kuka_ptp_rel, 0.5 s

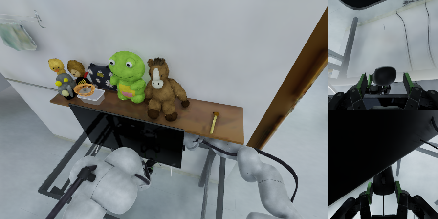R joints 160 -99 -111 -75 -13 124 -103, 529 99 19, -46 83 -31, 88 48 0, 50. L joints -59 25 31 -139 -148 153 -31, 474 167 25, 52 -39 -76, 61 79 1, 78. Camera -76 39 1141, 70 -2 -71, -6 -100 -3

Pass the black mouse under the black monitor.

R: PTP_REL {A1 0.05, A2 0.13, A3 -0.12, A4 -0.01, A5 0.22, A6 0.03, A7 -0.10}
R: GRIP(10.6)
L: PTP_REL {A1 0.49, A2 1.83, A3 -0.87, A4 2.56, A5 0.50, A6 0.58, A7 -1.47}
